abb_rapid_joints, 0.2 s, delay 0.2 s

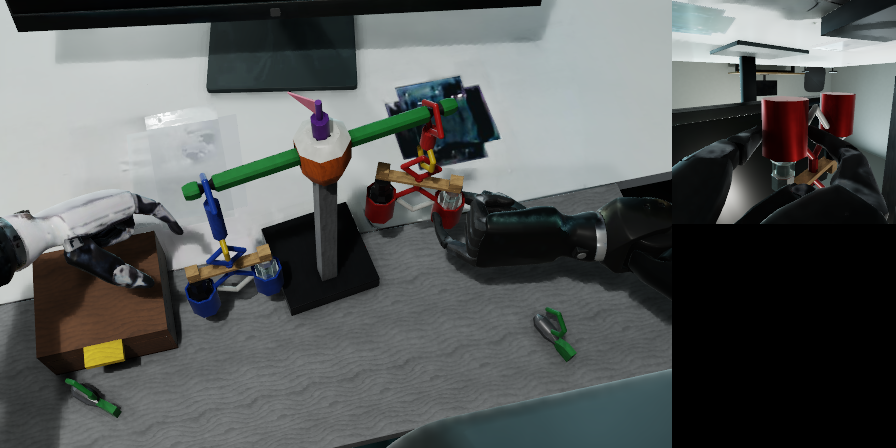R joints -44 -47 53 16 -114 4 -51, 499 -139 125, 85 47 -23, -48 88 0, 33, tips 3 86 173, 5 142 186, -7 91 119, -27 92 121, -46 95 119. L joints -53 44 -27 30 -2 -16 -53, 493 201 142, -41 -60 -69, 82 -57 1, 58, tips 13 92 166, 16 172 169, 22 103 108, 41 105 108, 58 110 104. Camera 107 80 868, 47 -10 -88, -20 -98 0
T_ROB_R: MoveAbsJ [-44.5,-47.5,53.3,16.1,-114.4,4.0,-51.2], vmax, fine, tool0;
T_ROB_R: g_MoveTo 33.2;
T_ROB_R: Set_thumb [2.6,85.6,173.5];
T_ROB_R: Set_index [4.7,142.2,185.7];
T_ROB_R: Set_middle [-7.4,90.9,119.3];
T_ROB_R: Set_ring [-27.5,92.1,121.2];
T_ROB_R: Set_little [-45.8,95.0,119.3];
T_ROB_L: MoveAbsJ [-53.3,44.2,-26.7,29.7,-2.3,-15.7,-53.5], vmax, fine, tool0;
T_ROB_L: g_MoveTo 58.0;
T_ROB_L: Set_thumb [13.5,92.3,165.5];
T_ROB_L: Set_index [15.5,171.7,169.3];
T_ROB_L: Set_middle [21.7,102.7,107.9];
T_ROB_L: Set_ring [41.2,105.1,108.2];
T_ROB_L: Set_little [57.9,109.7,104.5];

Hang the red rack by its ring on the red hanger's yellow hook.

T_ROB_R: MoveAbsJ [-44.5,-47.4,53.4,16.2,-114.4,4.0,-51.2], vmax, fine, tool0;
T_ROB_R: g_MoveTo 64.1;
T_ROB_R: Set_thumb [2.6,78.6,174.6];
T_ROB_R: Set_index [4.3,156.7,185.6];
T_ROB_L: g_MoveTo 64.0;
T_ROB_L: Set_thumb [13.5,93.1,165.5];
T_ROB_L: Set_index [15.5,171.5,169.3];
